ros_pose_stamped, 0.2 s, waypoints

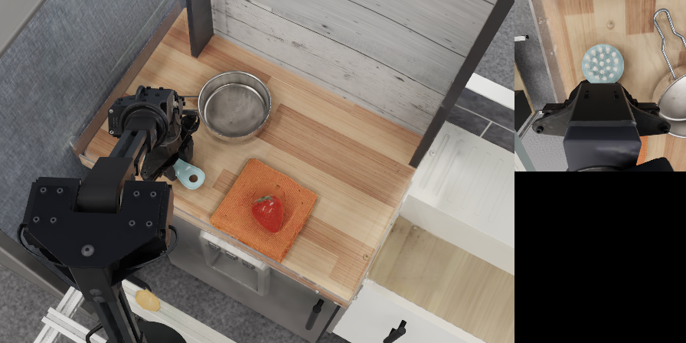R 235 123 26, -1 -3 -100, 100 -8 -1, 22. Camera 3 -136 863, 31 18 -93, 51 -86 0
pose: {position: {x: 0.2351, y: 0.1233, z: 0.0259}, orientation: {x: 0.736, y: 0.676, z: -0.014, w: 0.005}}
gripper: {position: 0.0220}

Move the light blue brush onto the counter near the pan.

pose: {position: {x: 0.2370, y: 0.1302, z: 0.0209}, orientation: {x: 0.741, y: 0.672, z: -0.007, w: 0.007}}
gripper: {position: 0.0000}
